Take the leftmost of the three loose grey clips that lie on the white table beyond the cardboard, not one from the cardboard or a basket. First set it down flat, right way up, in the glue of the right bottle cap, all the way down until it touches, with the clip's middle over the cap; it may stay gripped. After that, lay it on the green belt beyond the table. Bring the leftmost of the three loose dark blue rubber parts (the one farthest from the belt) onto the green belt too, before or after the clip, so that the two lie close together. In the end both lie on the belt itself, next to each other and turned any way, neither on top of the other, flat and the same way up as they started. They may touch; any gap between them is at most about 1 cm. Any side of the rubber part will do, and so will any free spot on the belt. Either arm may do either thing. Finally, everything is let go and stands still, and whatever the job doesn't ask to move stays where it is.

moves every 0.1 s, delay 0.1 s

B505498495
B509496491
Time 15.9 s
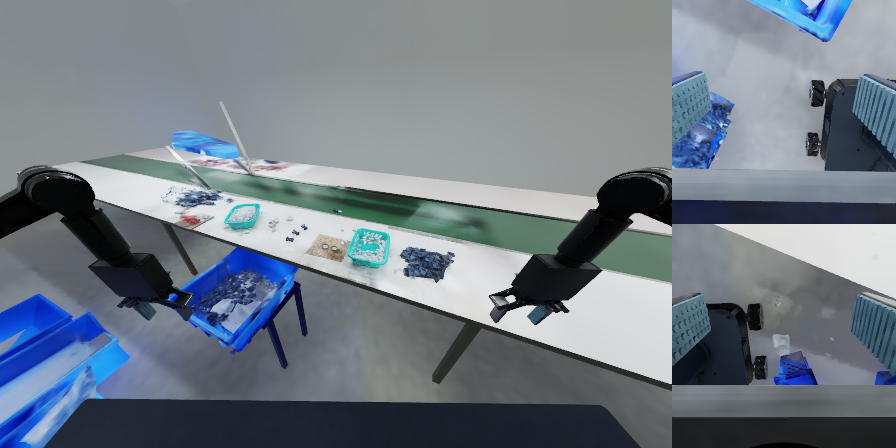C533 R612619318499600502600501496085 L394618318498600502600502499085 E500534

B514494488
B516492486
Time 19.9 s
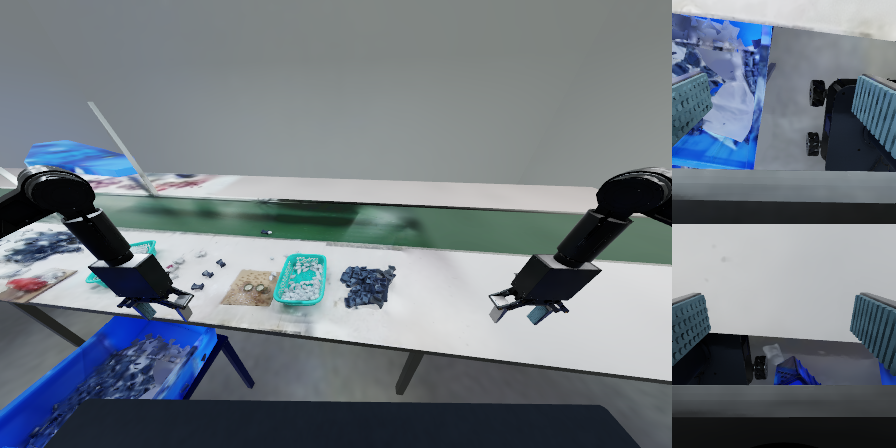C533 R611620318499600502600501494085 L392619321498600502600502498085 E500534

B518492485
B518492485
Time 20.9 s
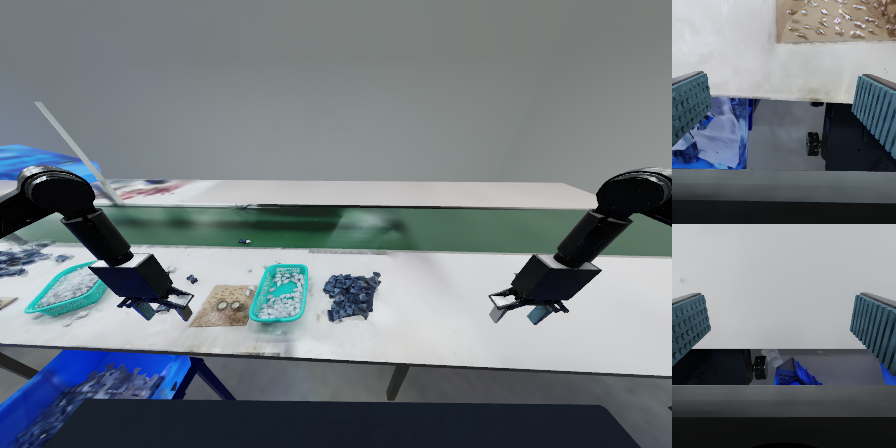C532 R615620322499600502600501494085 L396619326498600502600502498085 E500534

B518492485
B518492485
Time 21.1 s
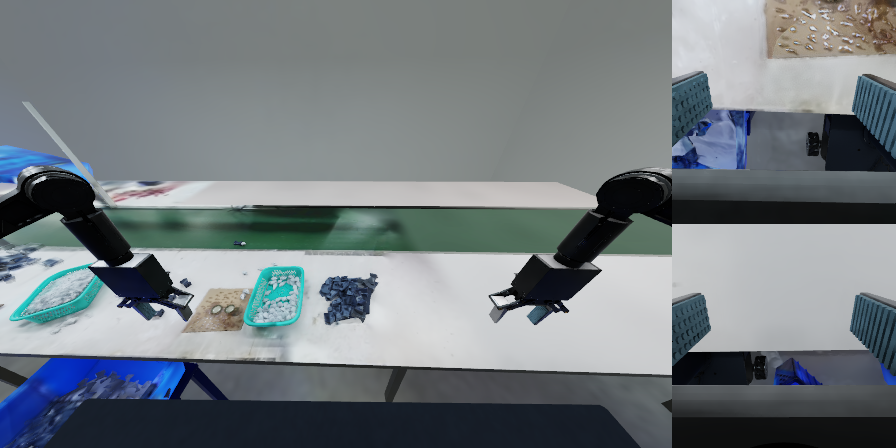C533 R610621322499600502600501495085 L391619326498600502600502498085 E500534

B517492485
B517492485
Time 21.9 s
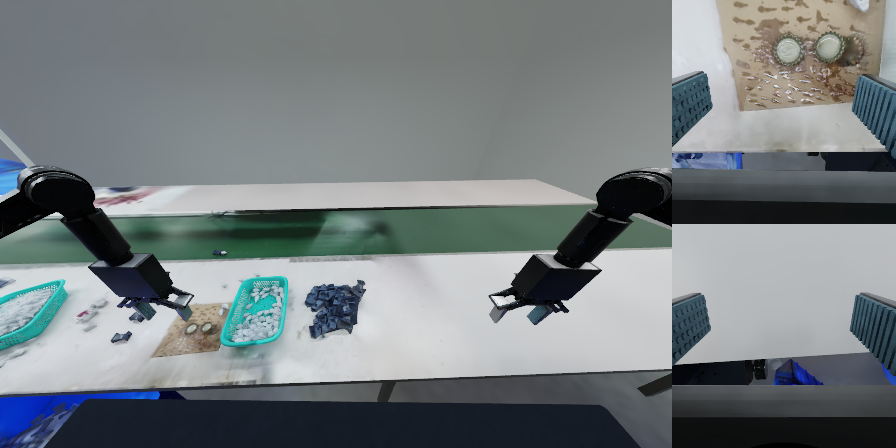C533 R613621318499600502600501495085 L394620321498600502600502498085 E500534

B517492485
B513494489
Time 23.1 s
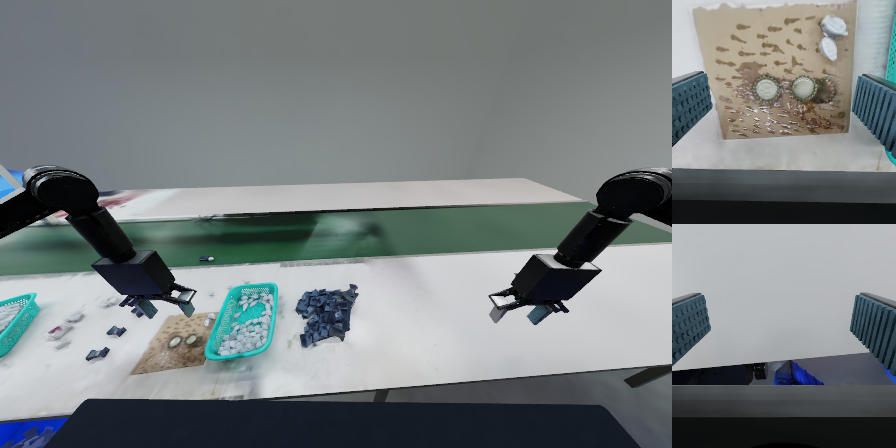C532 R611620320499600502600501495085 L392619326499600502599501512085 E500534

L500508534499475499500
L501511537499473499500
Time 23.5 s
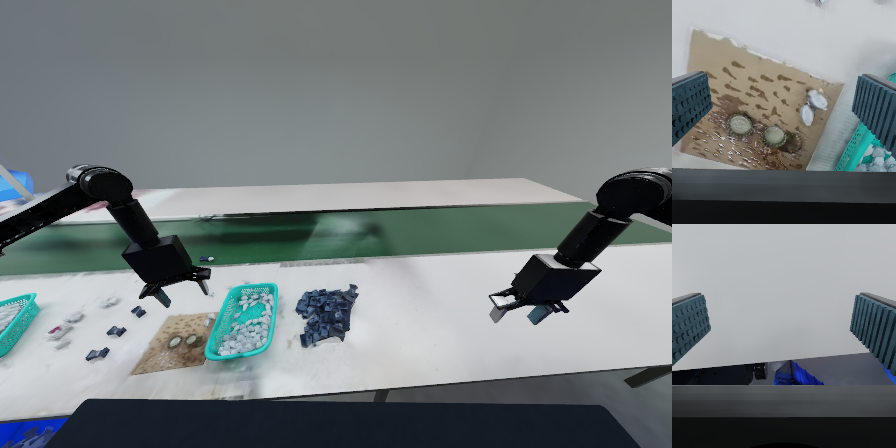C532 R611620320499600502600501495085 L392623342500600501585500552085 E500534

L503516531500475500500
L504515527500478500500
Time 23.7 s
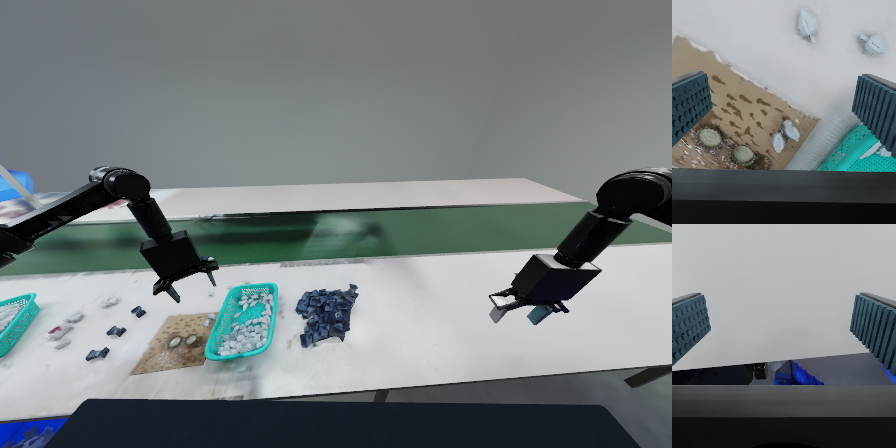C532 R611620320499600502600501495085 L393626349500600501573500569085 E500534

L503512520499484500500
L501507511499491500500
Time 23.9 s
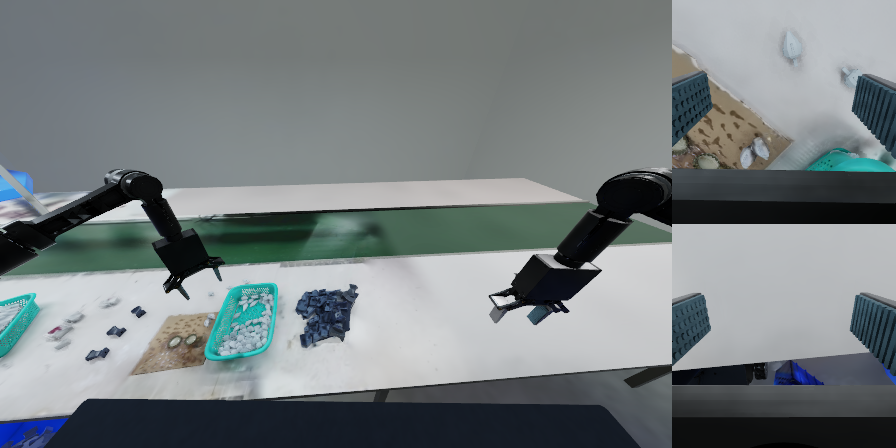C532 R611620320499600502600501495085 L393629354500600500563500578085 E500534

L501503504
hold
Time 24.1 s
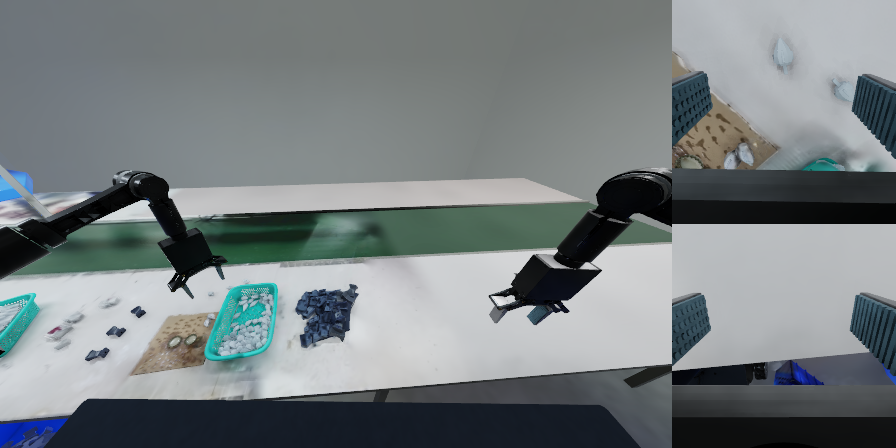C532 R611620320499600502600501495085 L393630355500600500561500579085 E500534

hold
hold
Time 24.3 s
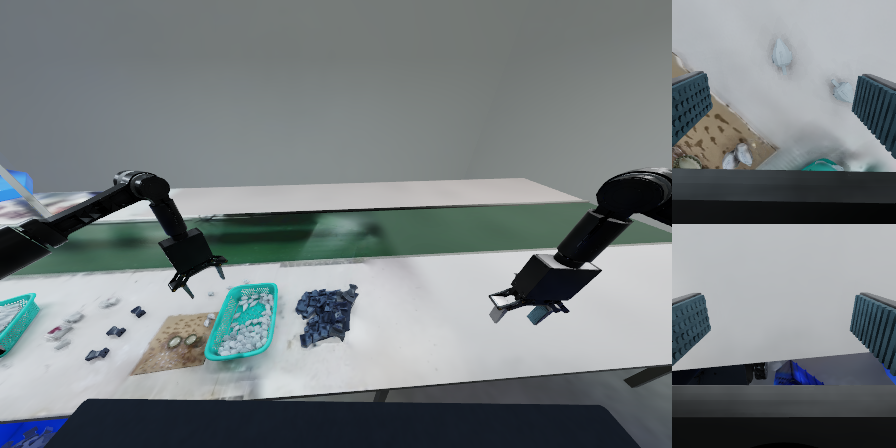C532 R611620320499600502600501495085 L393630355500600500561500579085 E500534

hold
L500501500500499500495
L500502500500498500495
L499502500500497500490
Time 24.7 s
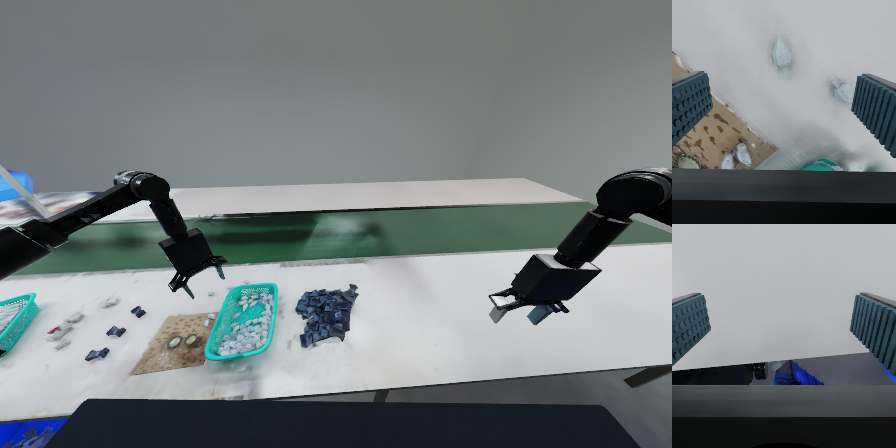C532 R611620320499600502600501495085 L393630355500600500560500580081 E500534

L499503500500497500490
L499503501500497500490
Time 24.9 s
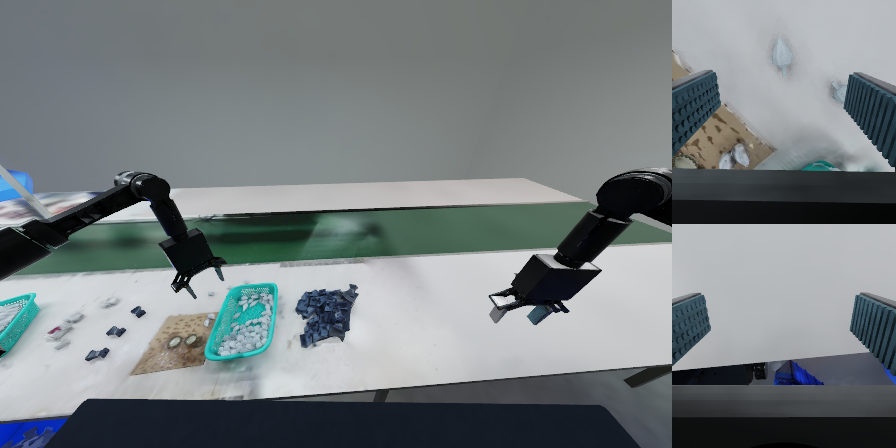C532 R611620320499600502600501495085 L393631355500600500558500581073 E500534

L499503501500496500490
L499503500500496500490
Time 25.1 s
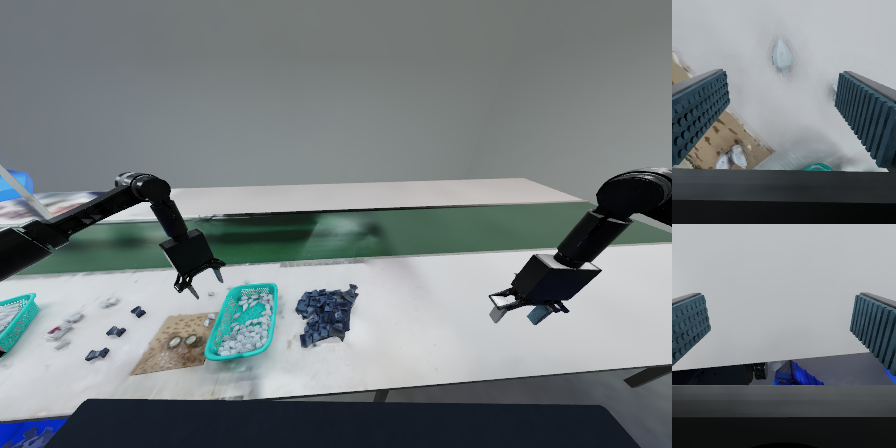C532 R611620320499600502600501495085 L393631355500600500556500583065 E500534

L499503500500496500490
L499503500500496500490
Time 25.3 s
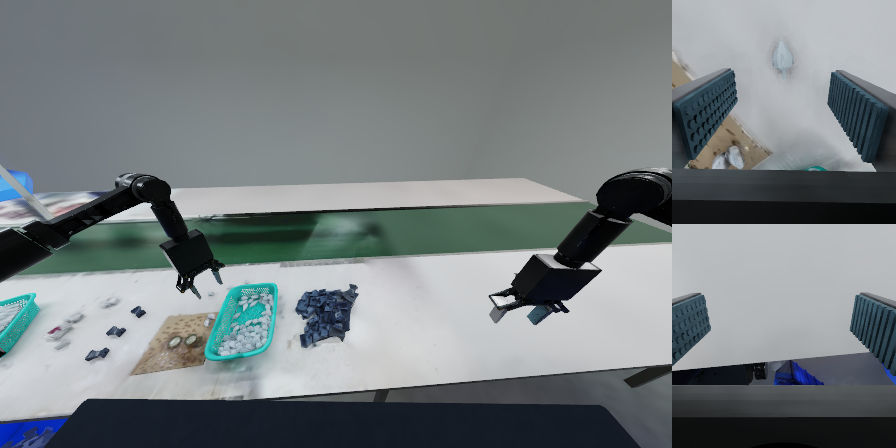C532 R611620320499600502600501495085 L393632355500600500553500585056 E500534

L499503500500497500490
L499503500500497500490
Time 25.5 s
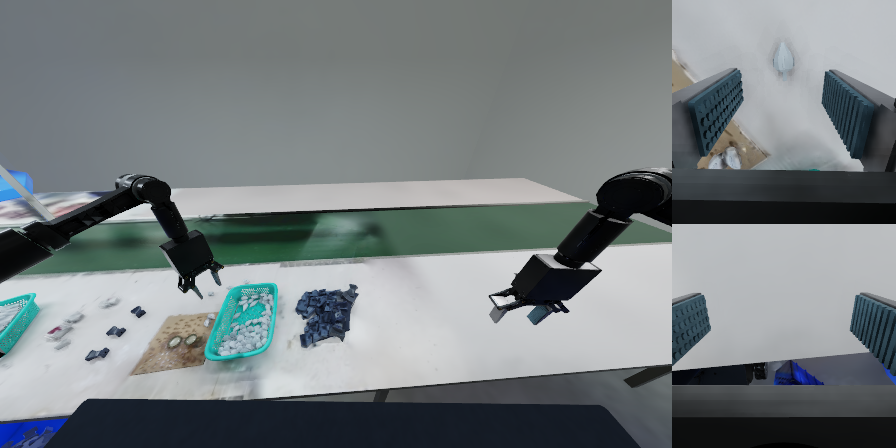C532 R611620320499600502600501495085 L393632355500600500551500586047 E500534

L499503501500496500490
L500503501500496500490
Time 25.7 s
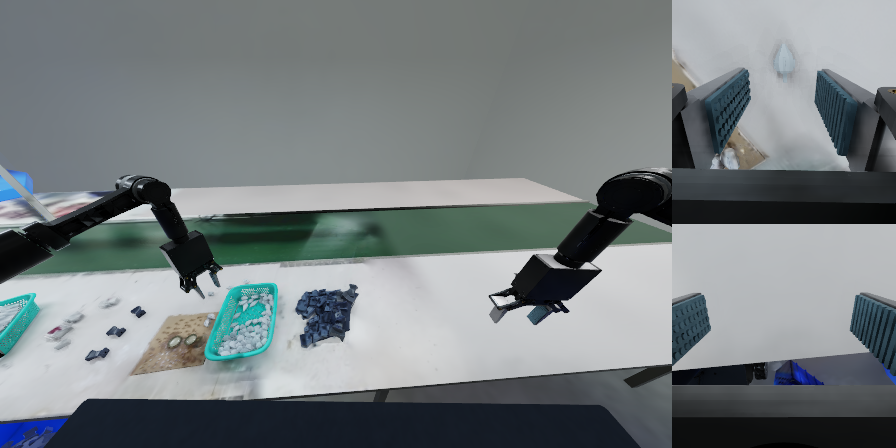C532 R611620320499600502600501495085 L393633355500600500549500587040 E500534

L500503500500496500492
L499506500
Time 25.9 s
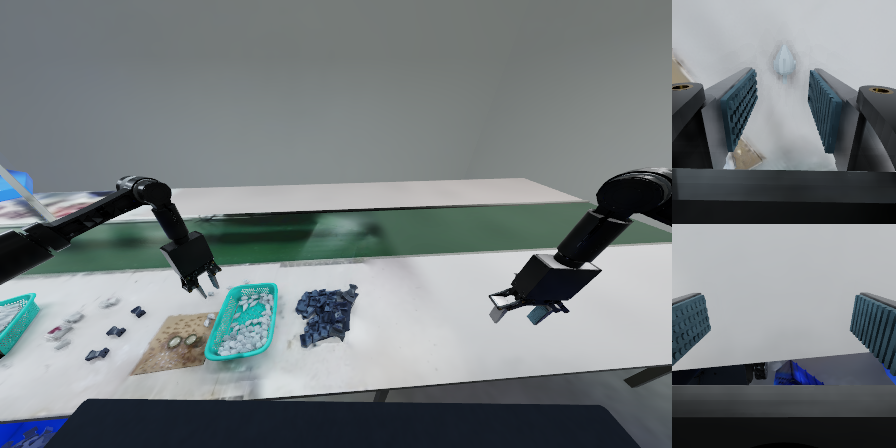C532 R611620320499600502600501495085 L393633355500600500546500589032 E500534

L499509500500498500500
L500510500
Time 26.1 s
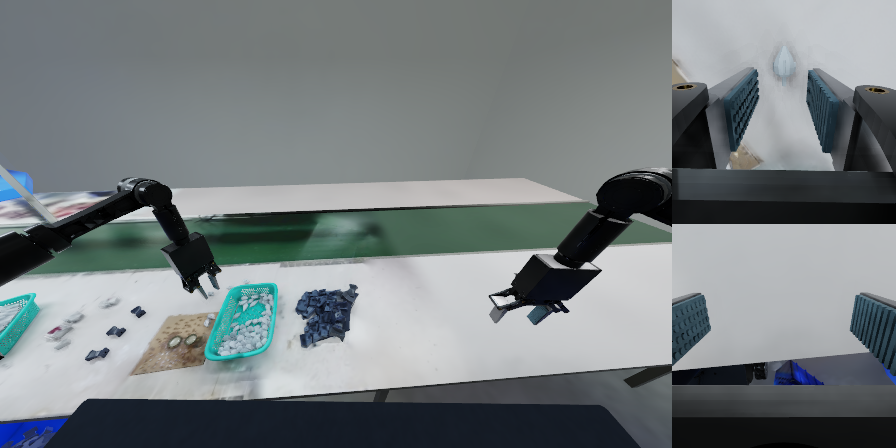C532 R611620320499600502600501495085 L392635355500600500545500589032 E500534

L500509500
L500505500
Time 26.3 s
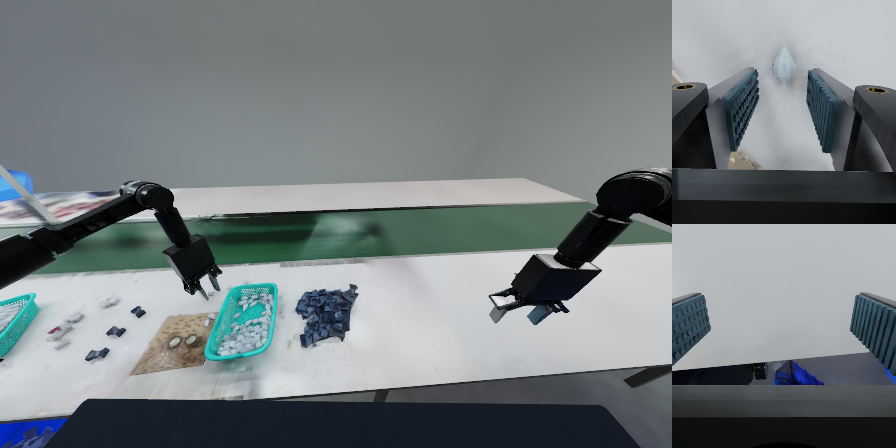C532 R611620320499600502600501495085 L392637355500600500544500590032 E500534

L500503500
L500502500
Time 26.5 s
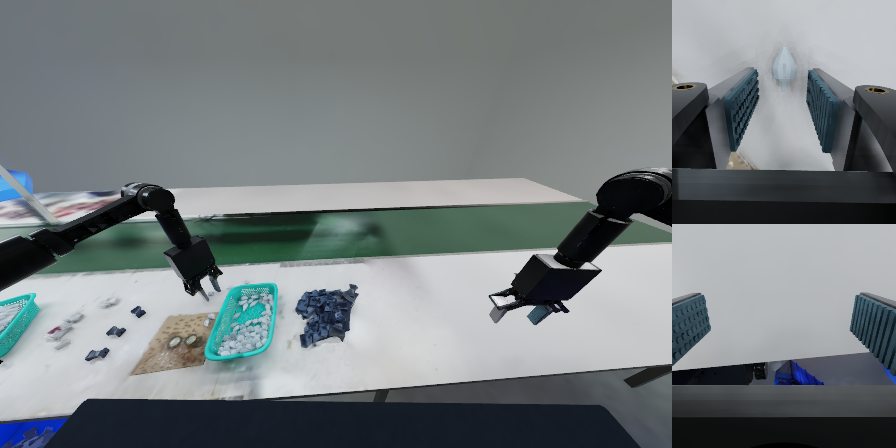C532 R611620320499600502600501495085 L392638356500600500544500590032 E500534

hold
hold
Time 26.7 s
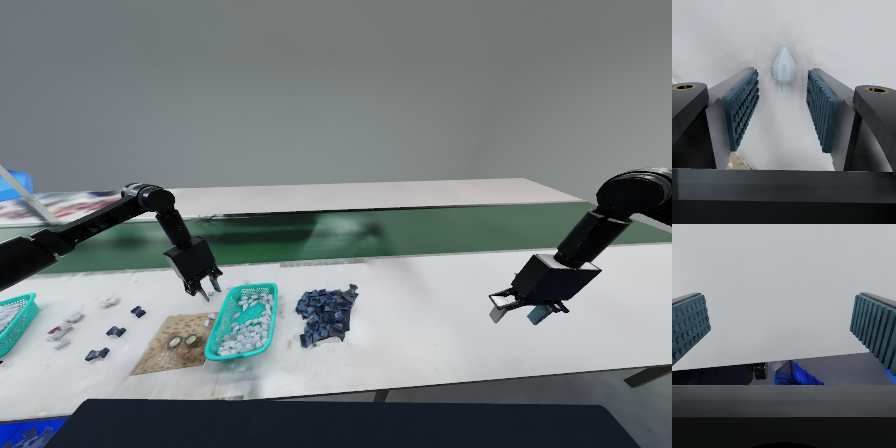C532 R611620320499600502600501495085 L392638355500600500544500590032 E500534

L500500500500500500495
L500501500500500500495
L500501500500500500490
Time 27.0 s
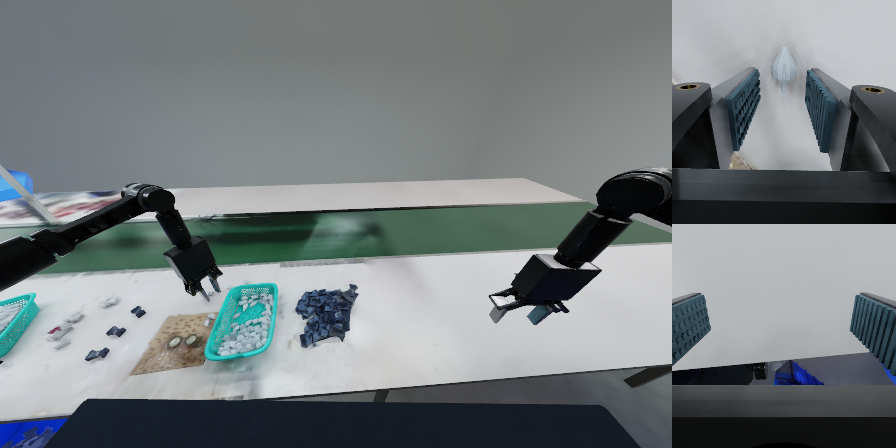C532 R611620320499600502600501495085 L392638355500600500544500590029 E500534

L500500500500500500490
L500500500500500500490
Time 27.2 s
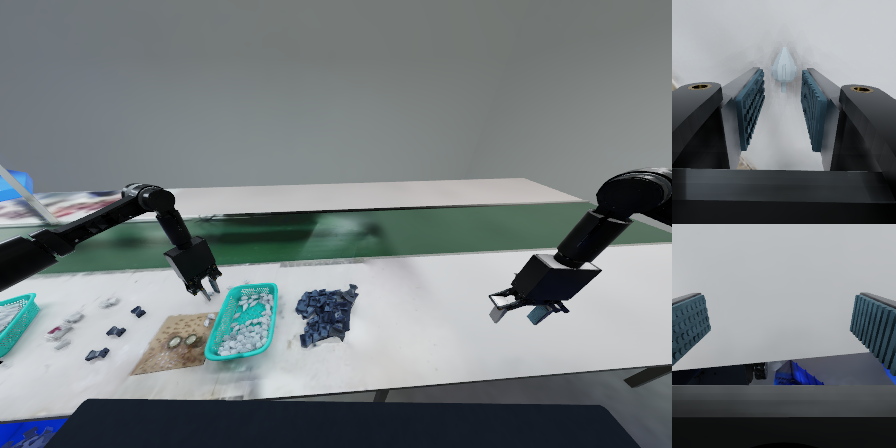C532 R611620320499600502600501495085 L392638355500600500544500590017 E500534

L500500500500500500491
L500500500500500500493
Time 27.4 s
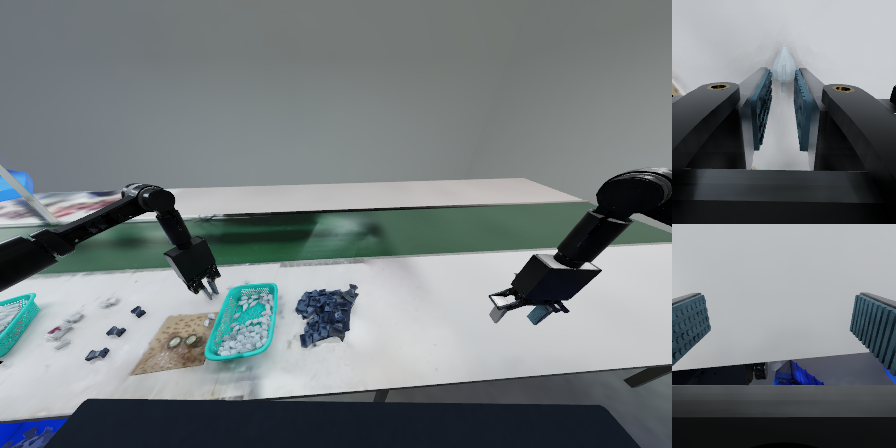C532 R611620320499600502600501495085 L392638355500600500544500590012 E500534

L500500500500500500494
L500500500500500500495
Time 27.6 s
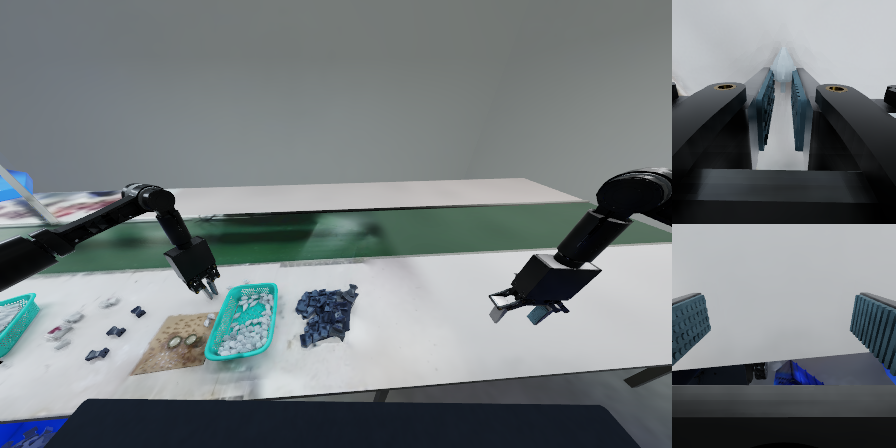C532 R611620320499600502600501495085 L392638355500600500544500590011 E500534

L500500500500500500495
L500495500500500500505
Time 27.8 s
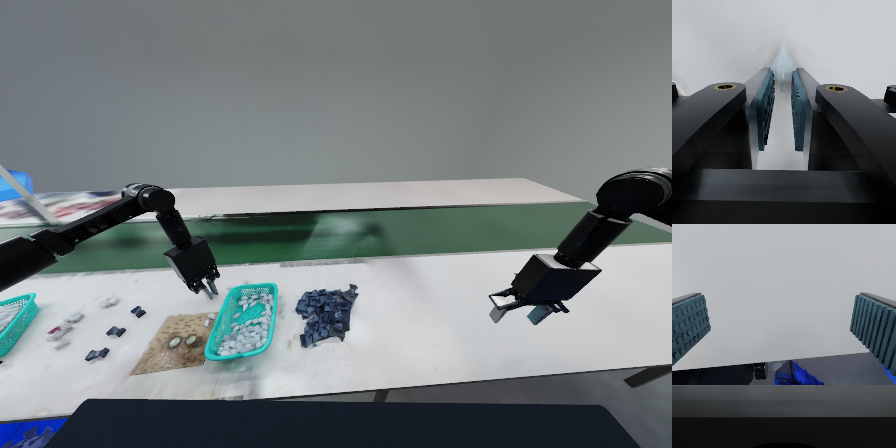C532 R611620320499600502600501495085 L392638355500600500544500590011 E500534

L500490500
L500487500
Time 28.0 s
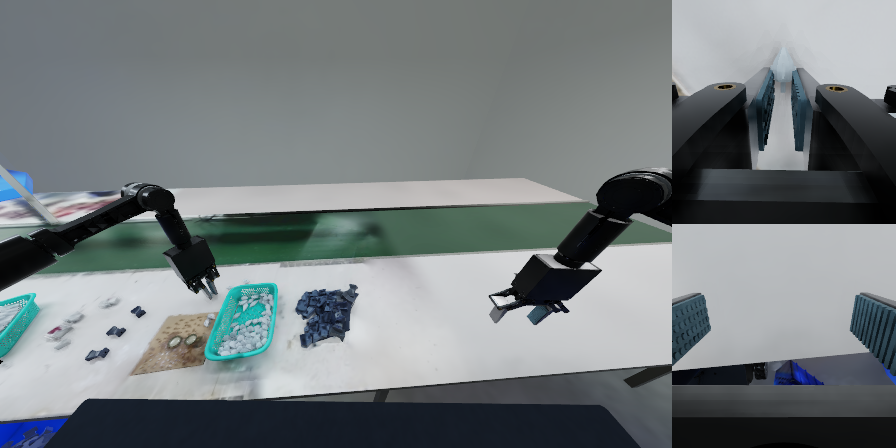C532 R611620320499600502600501495085 L392636355500600500544500590011 E500534

L500486500
L500486500
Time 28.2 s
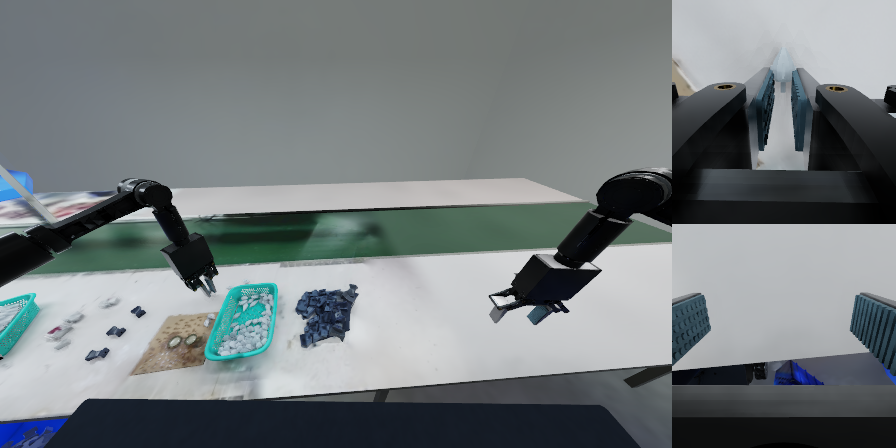C532 R611620320499600502600501495085 L392633355500600500544500590011 E500534

L500490500
L500496501
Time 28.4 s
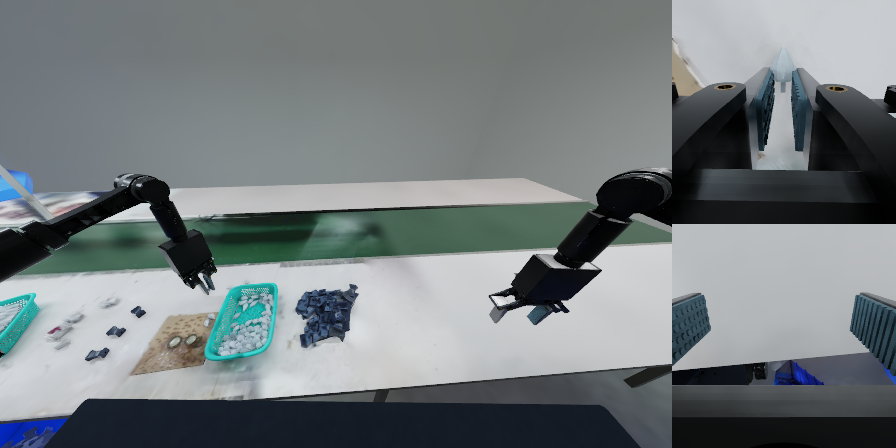C532 R611620320499600502600501495085 L392631355500600500544500590011 E500534

hold
hold
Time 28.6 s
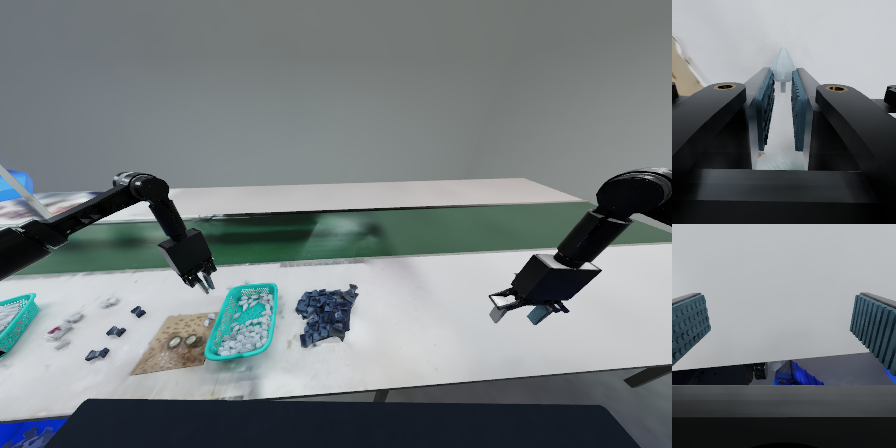C532 R611620320499600502600501495085 L392631355500600500544500590011 E500534

hold
L502499496
L507498486500497500500
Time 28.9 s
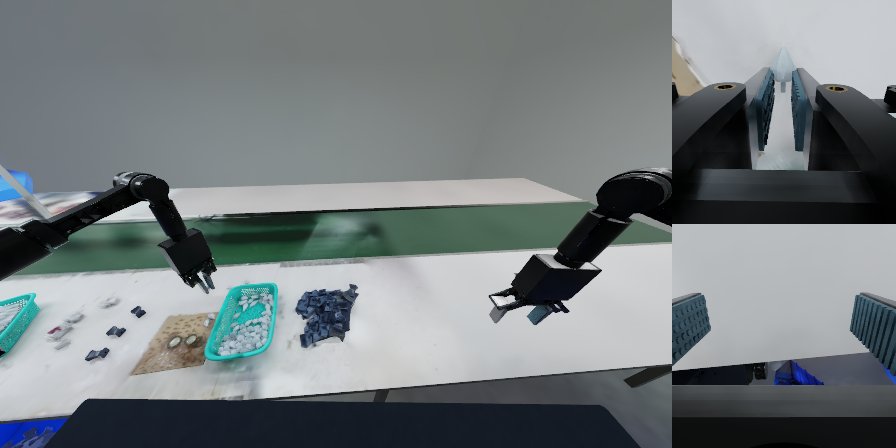C532 R611620320499600502600501495085 L393631355500600500544500590011 E500534

L512496473500494499500
L516495462501492499500
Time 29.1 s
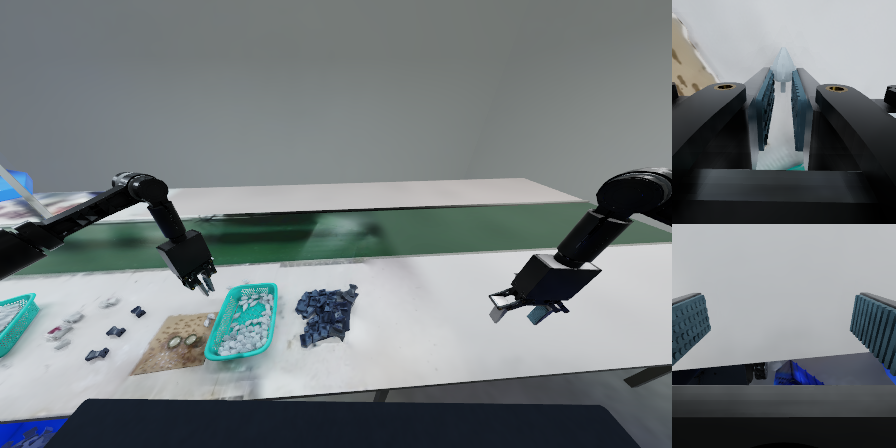C532 R611620320499600502600501495085 L395630349500600500540500592011 E500534

L518496454501491500500
L519498449500491500500
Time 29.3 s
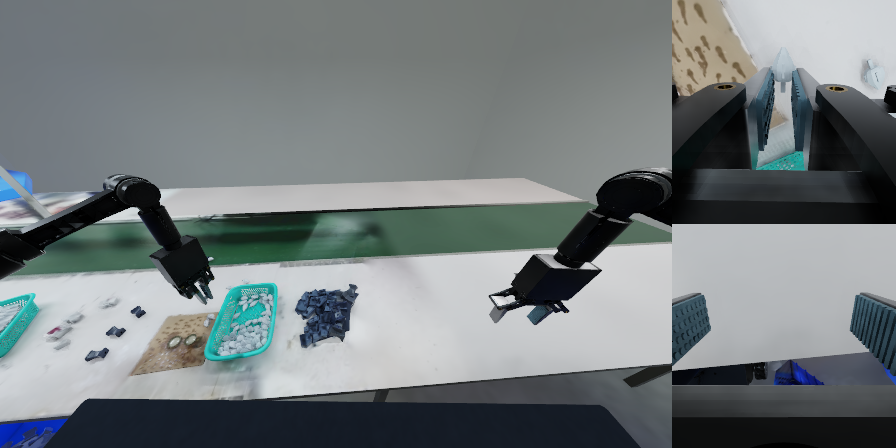C532 R611620320499600502600501495085 L399629339500600501533499595011 E500534

L519499448499491500500
L516500453500493500500
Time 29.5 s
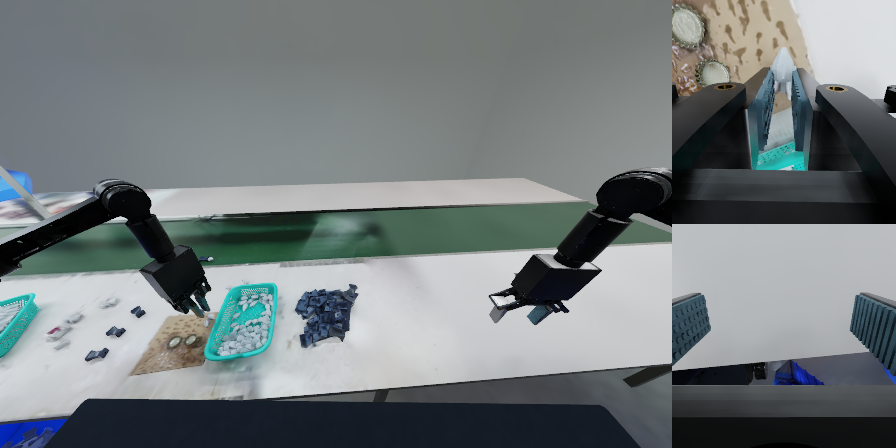C532 R611620320499600502600501495085 L403629328500600500525500597011 E500534

L512501463500494501500
L507502477500496501500
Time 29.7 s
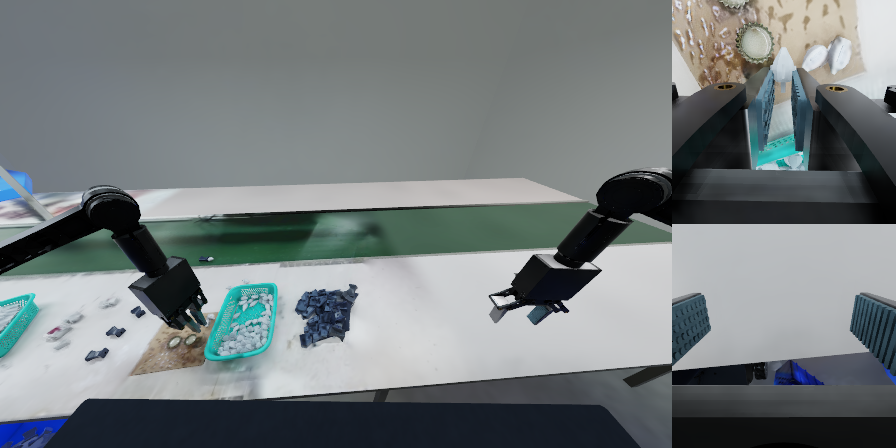C532 R611620320499600502600501495085 L406629319500600500520500598011 E500534

L502501492
hold
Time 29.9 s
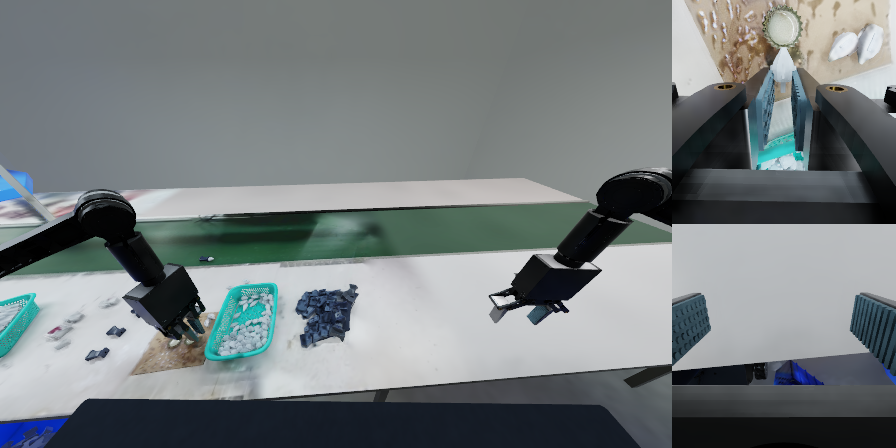C532 R611620320499600502600501495085 L407629317499600500520500598011 E500534

hold
hold
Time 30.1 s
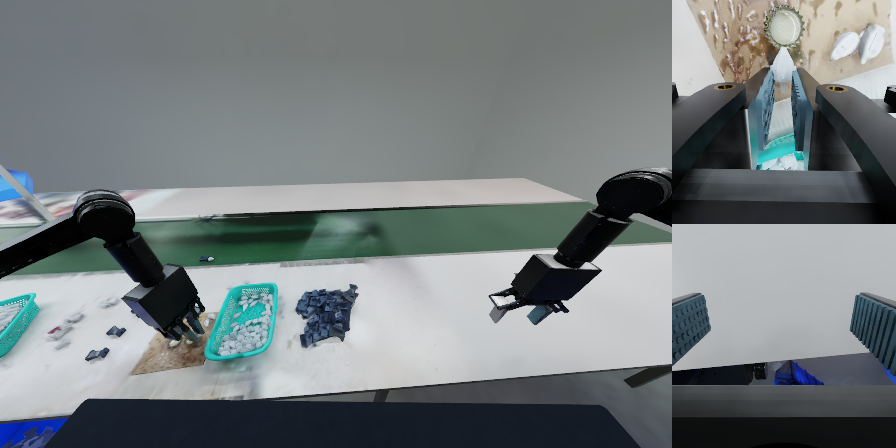C532 R611620320499600502600501495085 L407629317499600500520500598011 E500534

hold
L498502500500500500508
L496503501
L493505502
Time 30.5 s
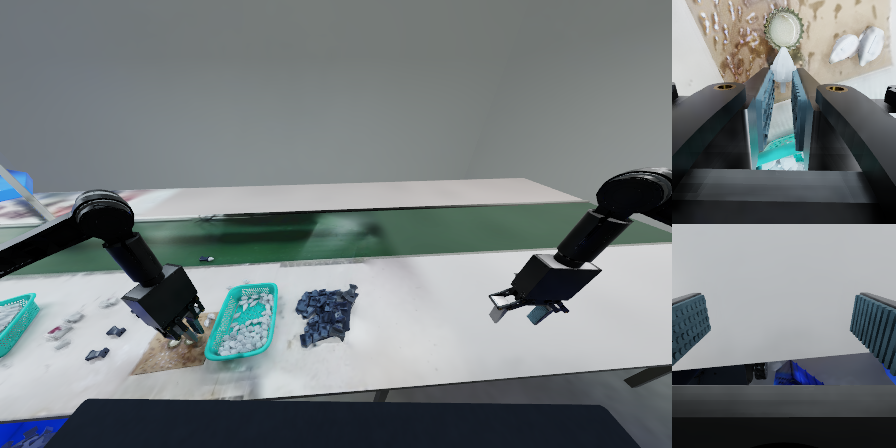C532 R611620320499600502600501495085 L406629317499600500519500598011 E500534

L492507502
L491508502
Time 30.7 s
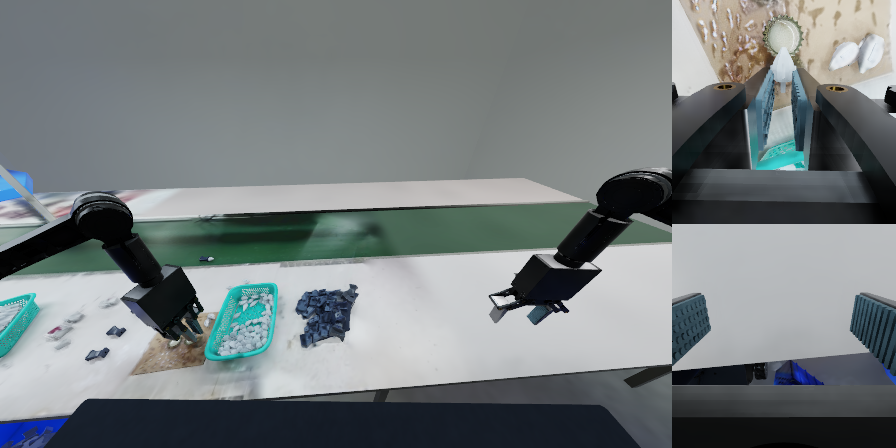C532 R611620320499600502600501495085 L404631318499600500519500598011 E500534

L490508502
L492507502
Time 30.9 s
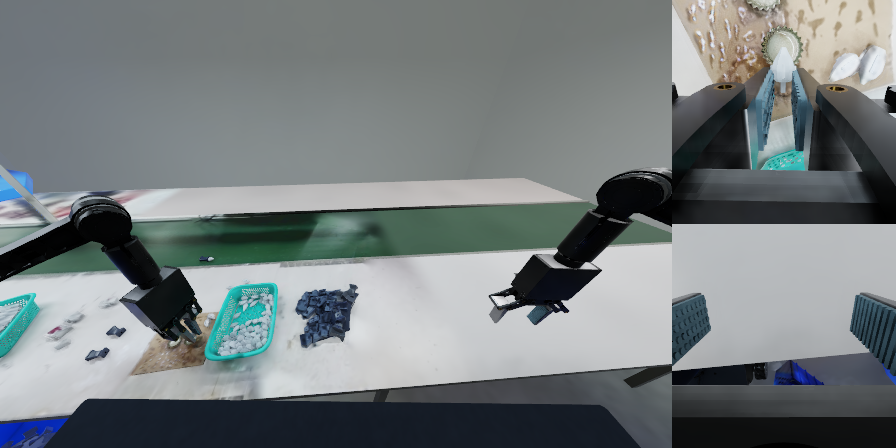C532 R611620320499600502600501495085 L402632318499600500520500598011 E500534

L493507502
L496508501
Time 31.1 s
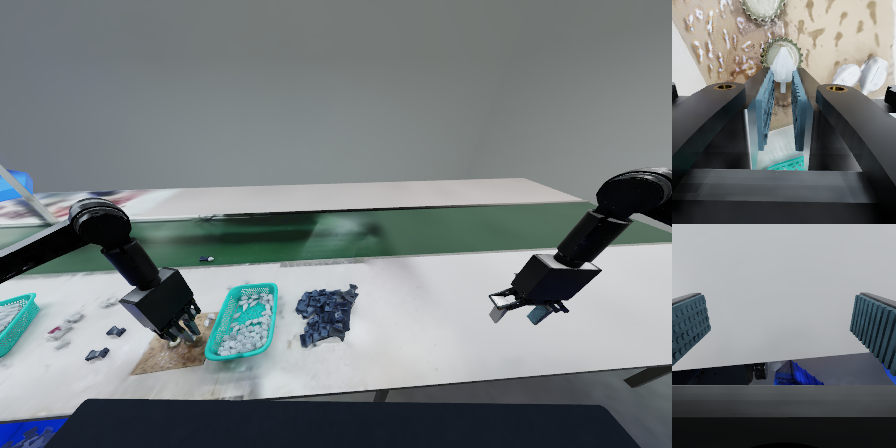C532 R611620320499600502600501495085 L401634319499600500520500598011 E500534

L499508500
L500506500
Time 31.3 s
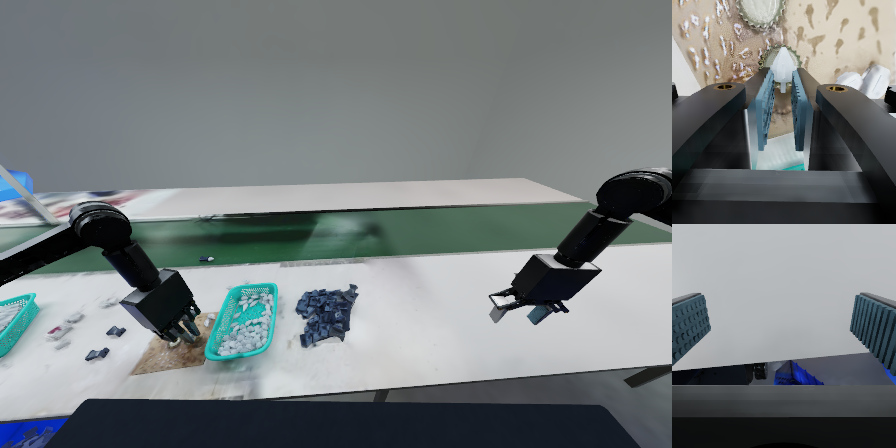C532 R611620320499600502600501495085 L400635319500600500519500598011 E500534

L500504500
L500502500
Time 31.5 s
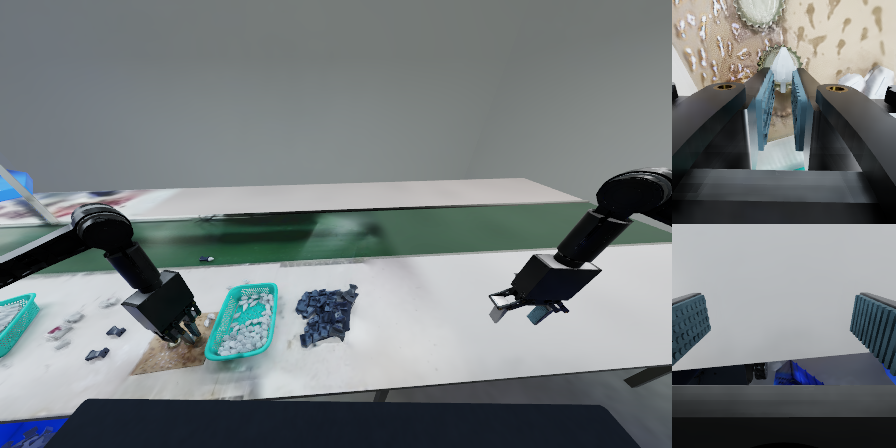C532 R611620320499600502600501495085 L400636319500600500519500598011 E500534

L500502500
hold
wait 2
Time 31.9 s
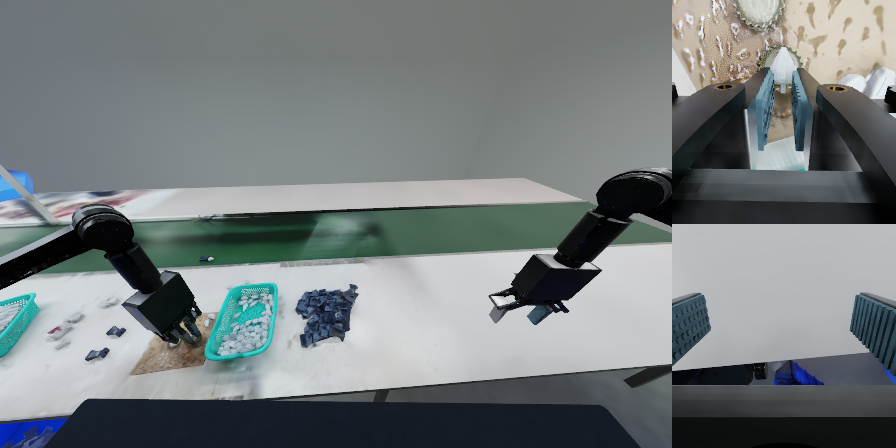C532 R611620320499600502600501495085 L400637319500600500519500598011 E500534

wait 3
L500497499
L500493499
L500489500
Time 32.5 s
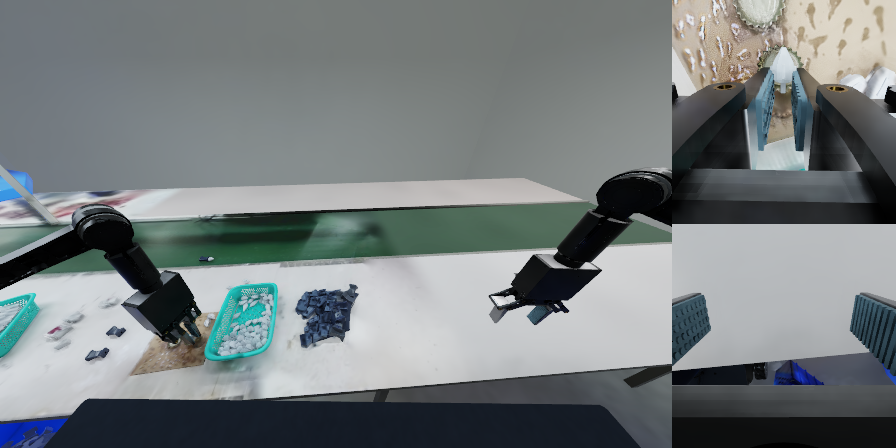C532 R611620320499600502600501495085 L400636319499600500519500598011 E500534

L500487501
L500487501
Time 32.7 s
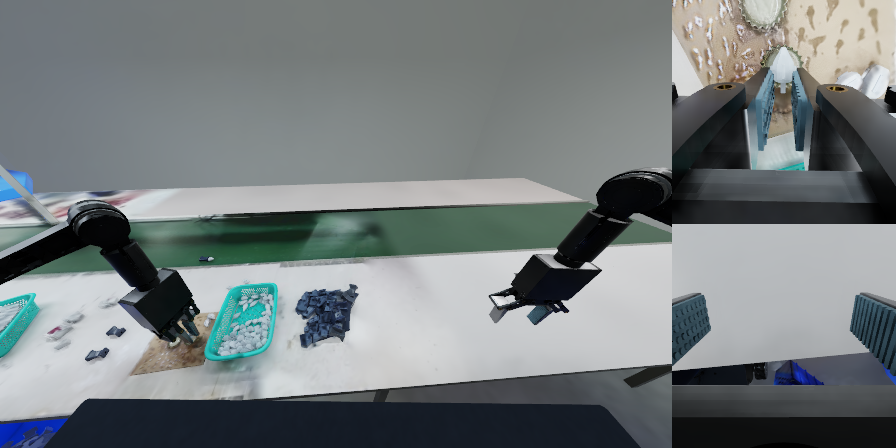C532 R611620320499600502600501495085 L400633319499600500519500598011 E500534

L500489500
L500489500
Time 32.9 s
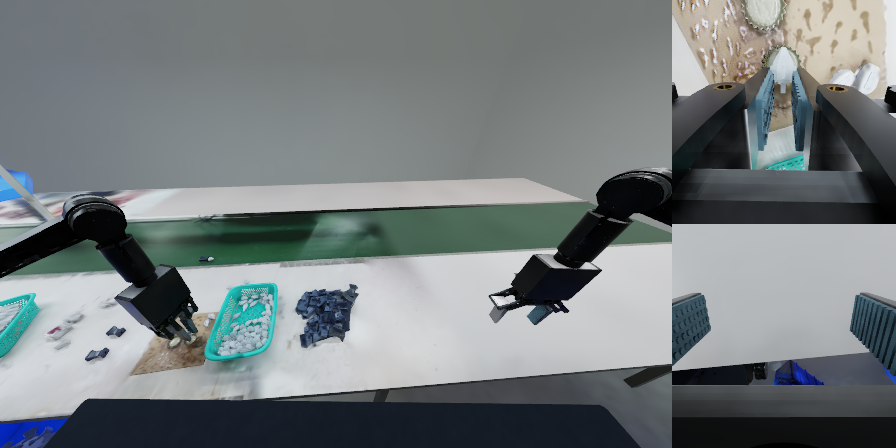C532 R611620320499600502600501495085 L400630319499600500520500598011 E500534

L500487500
L500486500
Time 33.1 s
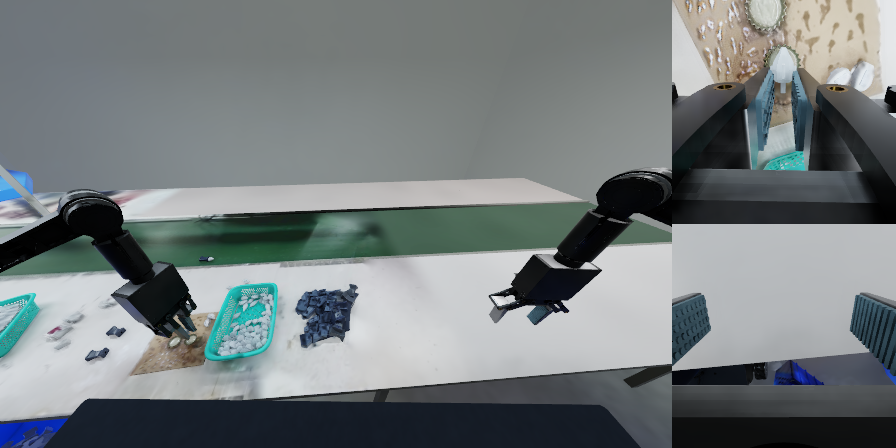C532 R611620320499600502600501495085 L400627319499600500519500598011 E500534

L500486500
L500492500
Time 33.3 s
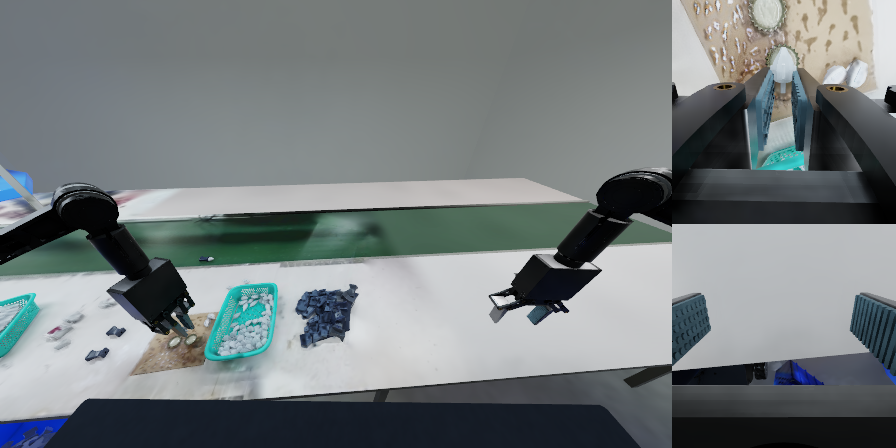C532 R611620320499600502600501495085 L400625319499600500519500598011 E500534

L500493500
L500489500
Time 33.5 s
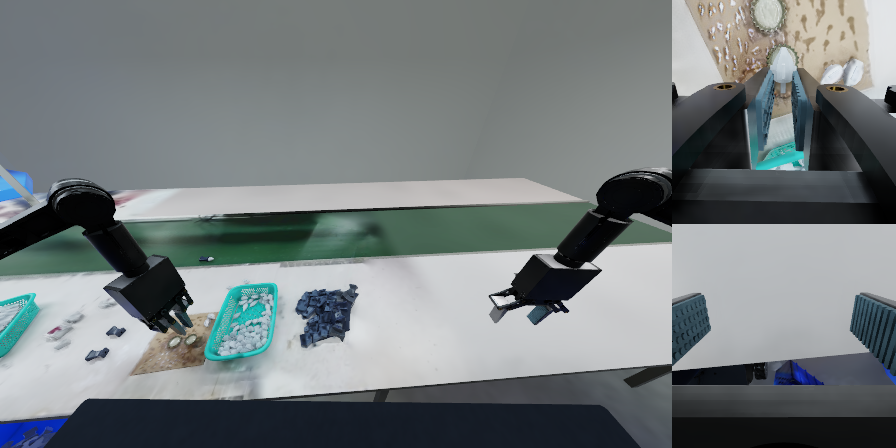C532 R611620320499600502600501495085 L400623319499600500519500598011 E500534

L500493501
hold
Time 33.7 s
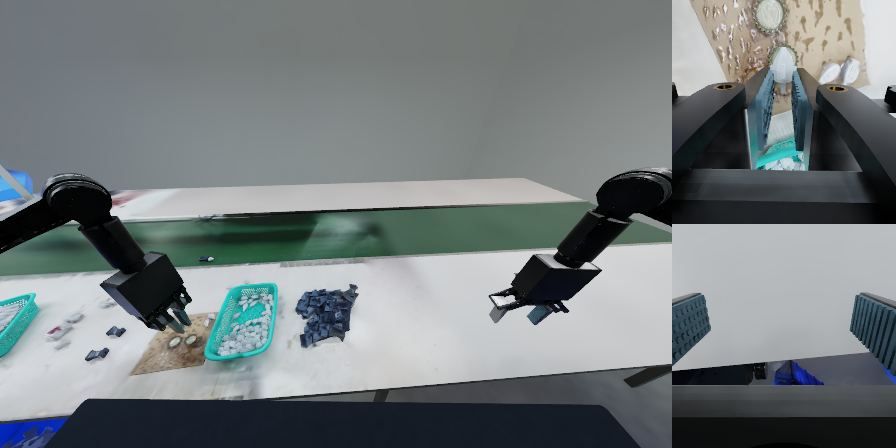C532 R611620320499600502600501495085 L400621319499600500519500598011 E500534

hold
hold
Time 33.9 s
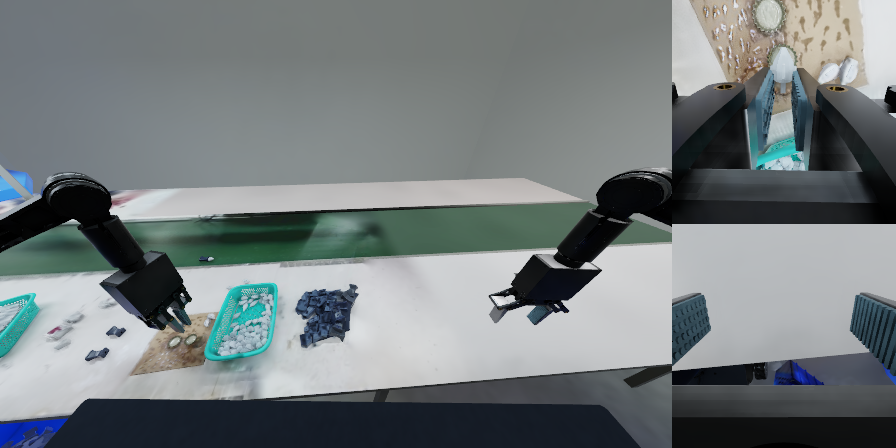C532 R611620320499600502600501495085 L400621319499600500519500598011 E500534

B506499497
B511498495
B515497493
B518496491
